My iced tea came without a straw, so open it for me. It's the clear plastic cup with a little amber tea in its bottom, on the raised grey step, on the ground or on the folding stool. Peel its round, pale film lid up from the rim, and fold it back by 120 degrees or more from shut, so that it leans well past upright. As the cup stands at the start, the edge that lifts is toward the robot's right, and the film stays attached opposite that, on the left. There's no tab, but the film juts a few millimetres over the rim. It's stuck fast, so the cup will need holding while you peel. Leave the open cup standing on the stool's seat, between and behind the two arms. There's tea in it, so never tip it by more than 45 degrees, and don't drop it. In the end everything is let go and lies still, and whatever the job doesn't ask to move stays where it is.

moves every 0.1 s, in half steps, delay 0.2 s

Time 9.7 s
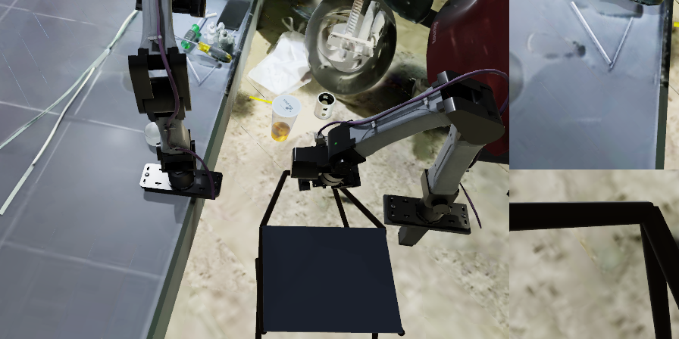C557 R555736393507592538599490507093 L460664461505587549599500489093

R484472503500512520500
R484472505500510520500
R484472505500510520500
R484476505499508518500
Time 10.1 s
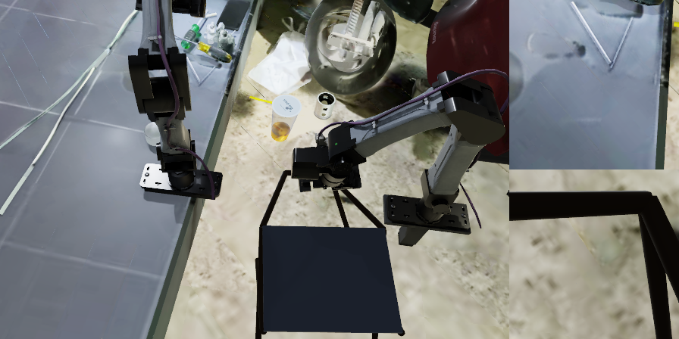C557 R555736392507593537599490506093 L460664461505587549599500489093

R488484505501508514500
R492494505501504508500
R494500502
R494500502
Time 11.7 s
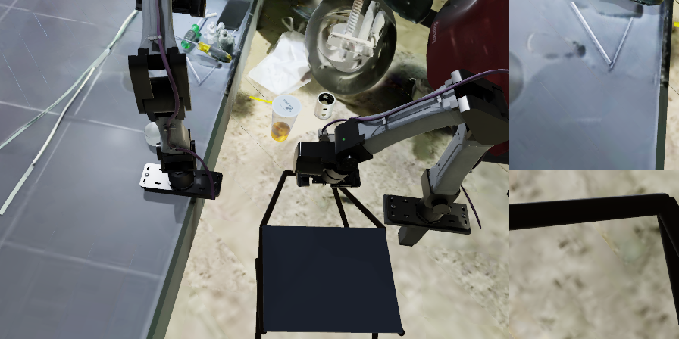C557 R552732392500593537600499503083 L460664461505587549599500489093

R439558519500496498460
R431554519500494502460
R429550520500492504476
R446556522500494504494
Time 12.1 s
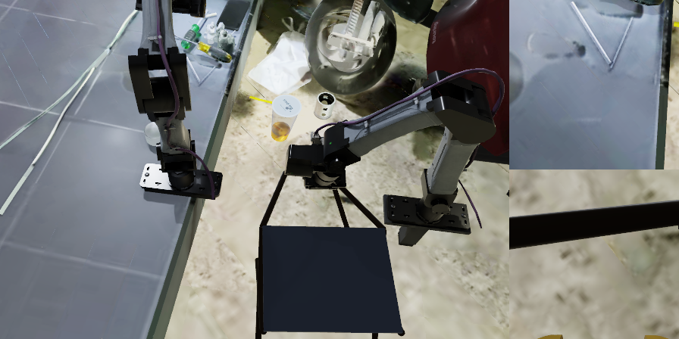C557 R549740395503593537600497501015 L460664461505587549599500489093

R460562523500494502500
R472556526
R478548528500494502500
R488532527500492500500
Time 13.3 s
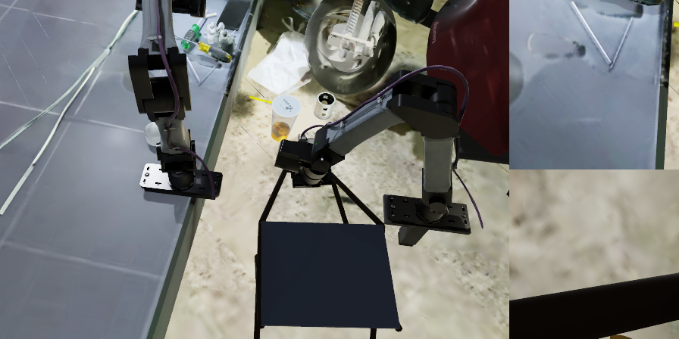C557 R545753403500594535600498506000 L460664461505587549599500489093

R508494521506494502500
R506494522506494504500
R502494520506496502500
R499494518506496502500
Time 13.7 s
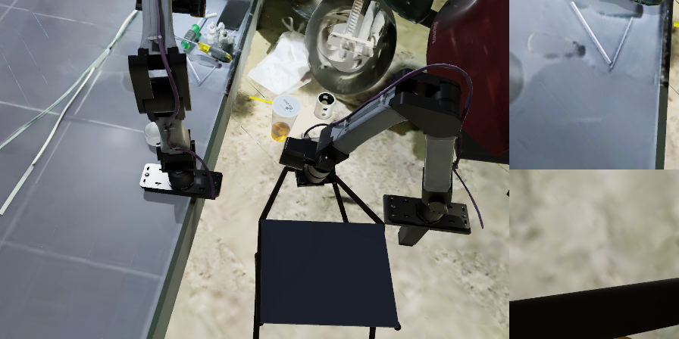C557 R548754405500594534600497508000 L460664461505587549599500489093

R495492514506498502500
R495492512506498502500
R495492512506498502500
R495492512506498502500
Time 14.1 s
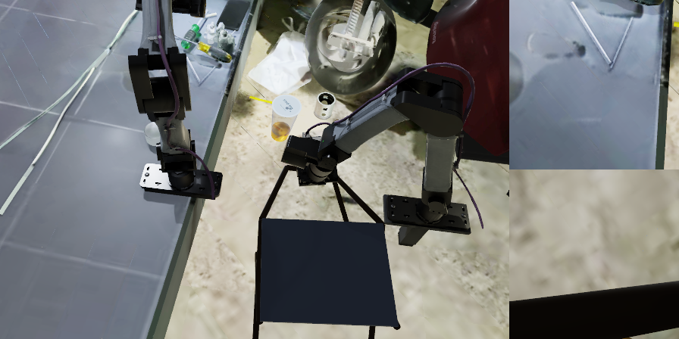C557 R549754405500594534600497509000 L460664461505587549599500489093

R495494512506500504500
R495494512506500504500
R495494510
R495496508
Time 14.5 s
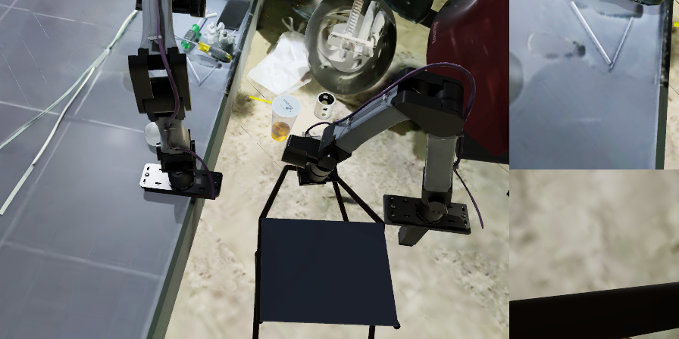C557 R549753406499594534599497510000 L460664461505587549599500489093

R496498504
R496498502
hold
hold
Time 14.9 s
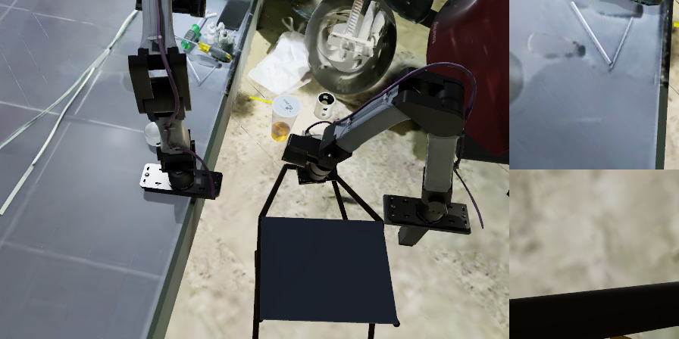C557 R548753407498593536599498510000 L460664461505587549599500489093

hold
R499480486
R502462472
R503432458
R510414445
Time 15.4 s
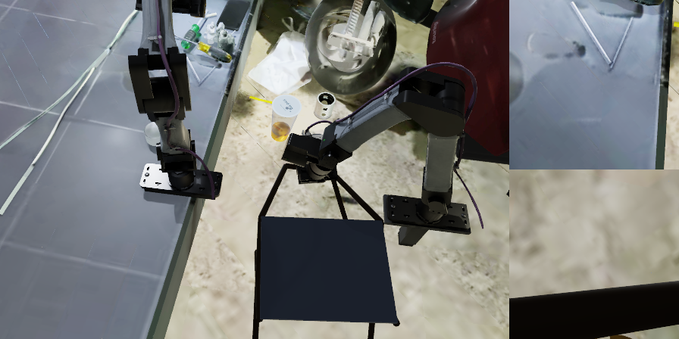C557 R548752407497593537600499510000 L460664461505587549599500489093

R512414451497504490514
R513422465499508486514
R509444491505512484539
R507460508509516481529
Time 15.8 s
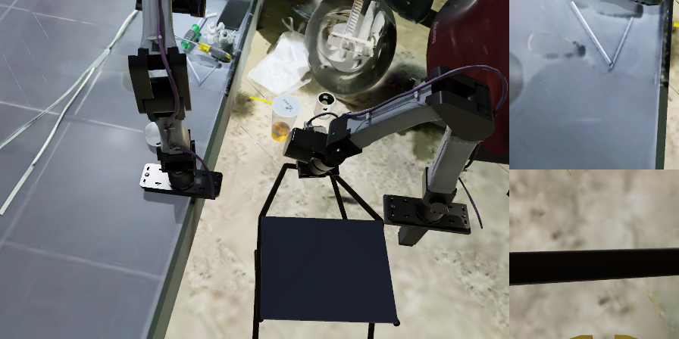C557 R544737404490590542599506510008 L460664461505587549599500489093

R502466520513518483540
R496472526517518483529
R497488532519518480538
R495496535520520478524
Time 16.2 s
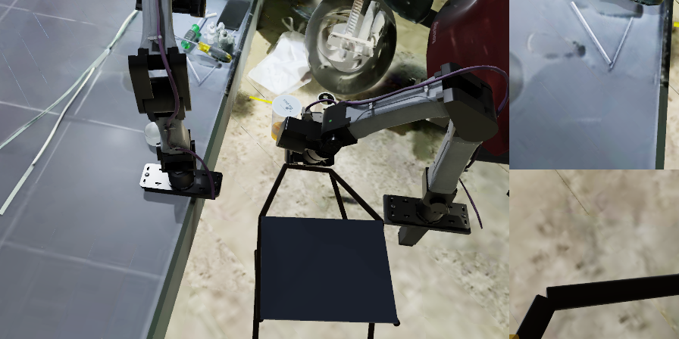C557 R539726407492586550600507503062 L460664461505587549599500489093

R491510543526522478511
R490518553530526478500
R491526559534528477500
R491528565536528477500
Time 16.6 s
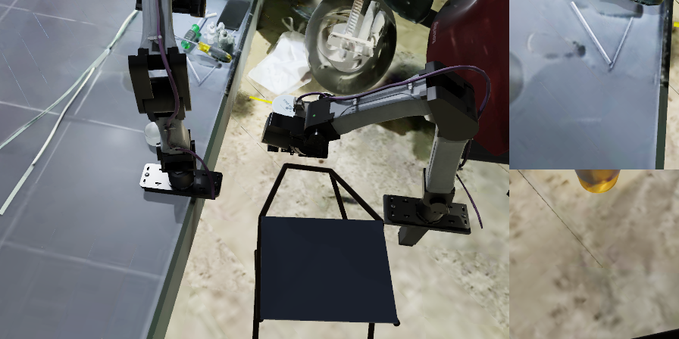C557 R533722414499578562600506495092 L460664461505587549599500489093

R493536569538528477500
R497540564534524477500
R504542552528520478500
R509542541520516478500
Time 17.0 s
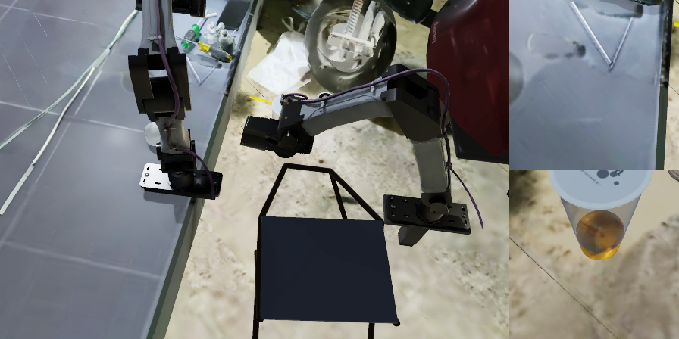C557 R527726427513562577598505480092 L460664461505587549599500489093

R509538531517512481500
R510540525513510481500
R512542519509508481500
R511542513505506482500
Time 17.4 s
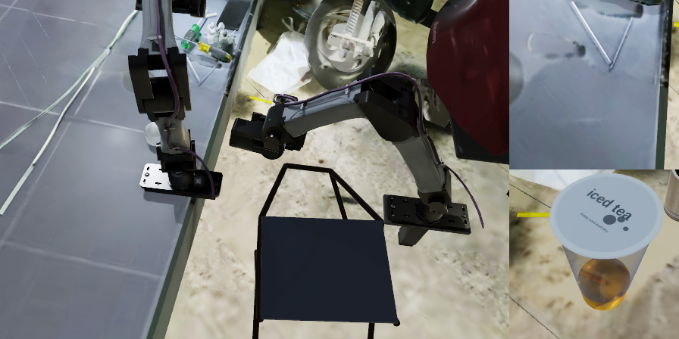C557 R526728434519553583597505474092 L460664461505587549599500489093

R509540509503504482500
R509540507503504484500
R507540508501504484500
R509542507501504484500
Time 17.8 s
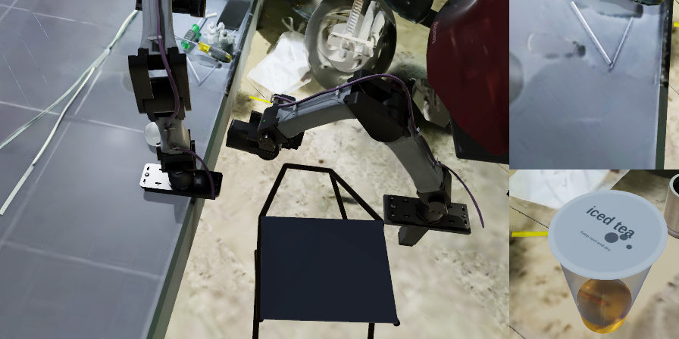C557 R526730437523547585596504472092 L460664461505587549599500489093

R508542505499504486500
R510540501499504486500
R510536497497502486500
R510536495495502486500
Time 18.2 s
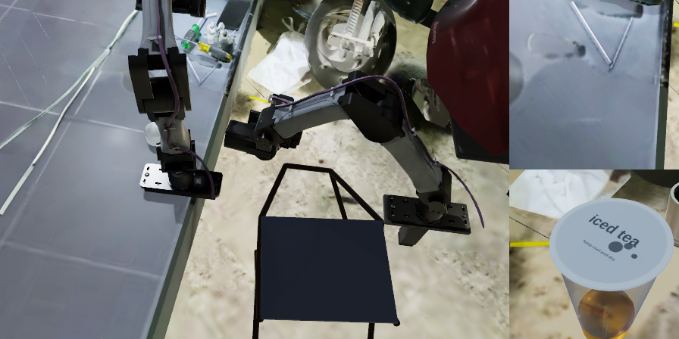C557 R526731439525544586596504471092 L460664461505587549599500489093

R511534493493502487500
R509536493493502487500
R511536493493502487500
R515534491493500485500
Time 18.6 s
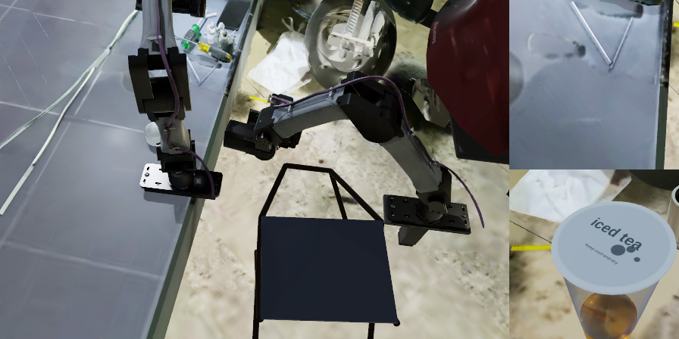C557 R525731440525544587595505470092 L460664461505587549599500489093

R515522491493500487500
R509510493495500492500
R506506496
R502504496
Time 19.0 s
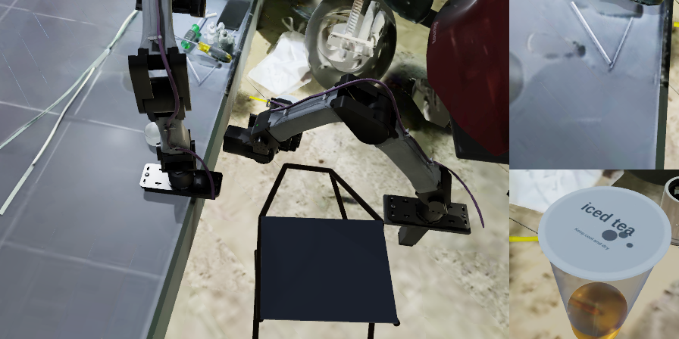C557 R526735439528543586595499470092 L460664461505587549599500489093

R500504496
R498504496
R498504498
R498504498
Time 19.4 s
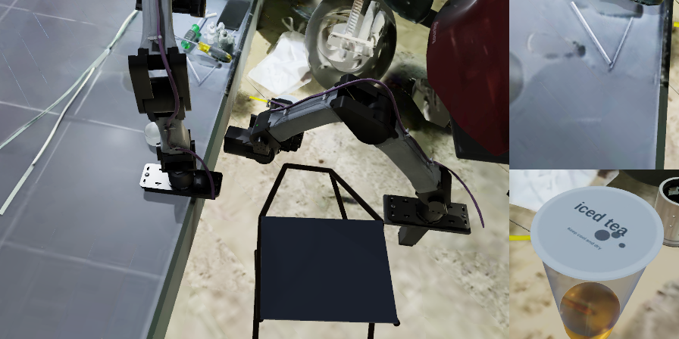C557 R527735439528544585595498469092 L460664461505587549599500489093

hold
hold
hold
R502522520502504500500
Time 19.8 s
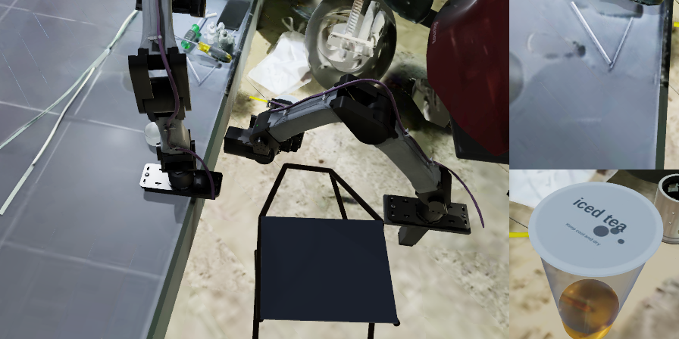C557 R527736439529544585595497469092 L460664461505587549599500489093

R507544540504506500500
R507542540504506500500
R508546552506508502500
R503544560508508503500
R494532549510504505500
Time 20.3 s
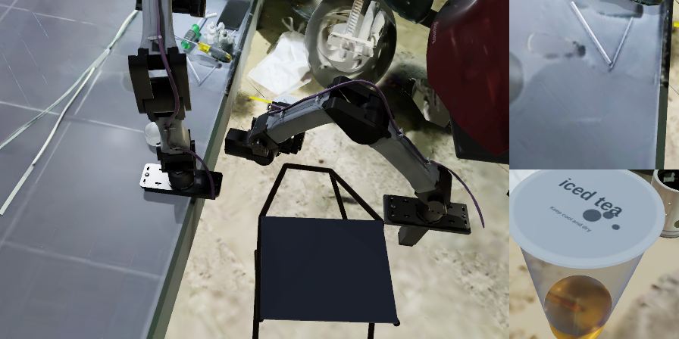C557 R529742442533544584594495466092 L460664461505587549599500489093

R500532552512502503500
R500526554516500503500
R498518546516500503500
R508520548514500499500
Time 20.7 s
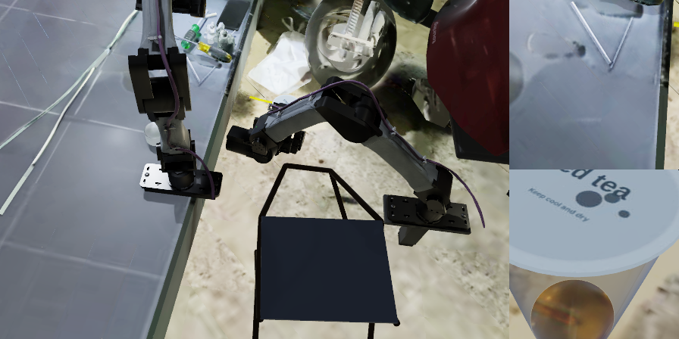C557 R531750449535544583593495463092 L460664461505587549599500489093

R509516543514498499500
R509514543514498499500
R509510533514498497500
R509508531512498497500
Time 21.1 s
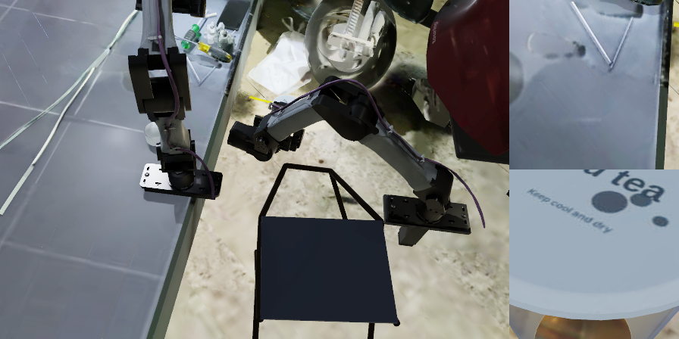C557 R532754454535541584593497463092 L460664461505587549599500489093

R508504527512500497500
R510502527510500497500
R512502527510500499500
R512500527510500499500
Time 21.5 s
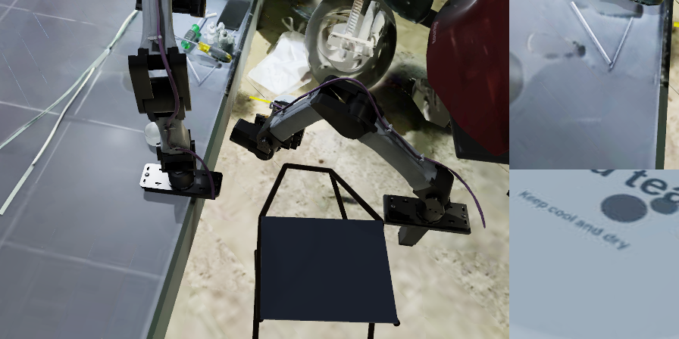C557 R532757458535540585593497463092 L460664461505587549599500489093

R512500525510500497500
R508498523510500499500
R507498517510500499500
R509498513510502497500
